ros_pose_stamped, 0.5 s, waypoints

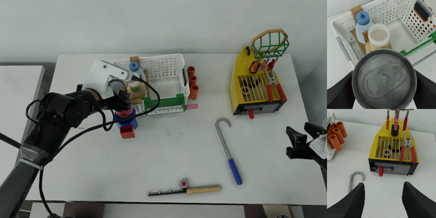R 235 -305 267, 80 17 -58, 20 -98 0, 41. L 343 164 267, 61 -25 -75, -38 -92 0, 57. Camera 3 14 854, 44 3 -90, 2 -100 -3
right_pose: {position: {x: 0.2349, y: -0.3053, z: 0.2671}, orientation: {x: -0.883, y: -0.091, z: -0.458, w: 0.047}}
right_gripper: {position: 0.0412}
left_pose: {position: {x: 0.3427, y: 0.1636, z: 0.2667}, orientation: {x: 0.918, y: -0.183, z: 0.345, w: 0.067}}
left_gripper: {position: 0.0567}

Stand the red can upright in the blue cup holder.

right_pose: {position: {x: 0.2349, y: -0.3052, z: 0.2669}, orientation: {x: -0.883, y: -0.091, z: -0.459, w: 0.048}}
right_gripper: {position: 0.0424}
left_pose: {position: {x: 0.3416, y: 0.1637, z: 0.2340}, orientation: {x: 0.914, y: -0.185, z: 0.356, w: 0.065}}
left_gripper: {position: 0.0451}
